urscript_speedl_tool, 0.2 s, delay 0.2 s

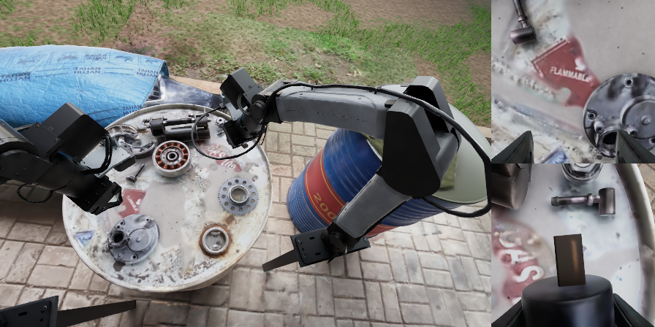R 40 537 388, -20 93 30, 84 0 55, 47. L -244 501 183, 13 98 14, 83 -3 -56, 54. Camera 613, 11 87 49, 99 -12 0

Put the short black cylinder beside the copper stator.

speedl(in_tool([0.031, -0.100, -0.008, -0.01, 0.05, 0.10]), a=5) # right
rq_move(251) # right
speedl(in_tool([-0.043, 0.029, -0.013, 0.05, 0.02, -0.31]), a=5) # left
rq_move(114) # left
